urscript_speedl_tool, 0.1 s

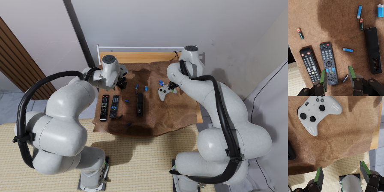R 252 889 560, 1 99 -12, 100 -1 -1, 81. L -163 941 606, 1 99 11, 99 0 -12, 50. Camera 1112, 2 86 51, 100 -2 0

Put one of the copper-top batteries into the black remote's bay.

speedl(in_tool([0.061, -0.075, 0.057, 0.00, -0.34, -0.01]), a=5) # right
rq_move(34) # right
speedl(in_tool([0.070, 0.088, 0.090, 0.00, -0.21, 0.03]), a=5) # left
rq_move(133) # left
